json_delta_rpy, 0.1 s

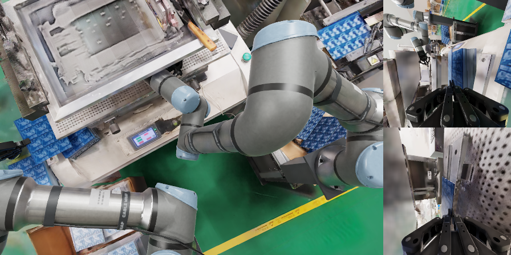R 648 166 36, 86 31 -40, -39 -11 -92, 6. L 551 647 -49, 13 -95 -28, -4 28 -96, 2. Camera 183 153 858, 17 -8 -98, -42 -91 0

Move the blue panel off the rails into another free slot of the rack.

{"right": {"position": {"x": 0.8, "y": 0.0, "z": 3.8}, "rotation": {"roll": 0.9, "pitch": -1.2, "yaw": -0.1}, "grip": 0.00}, "left": {"grip": 0.00}}
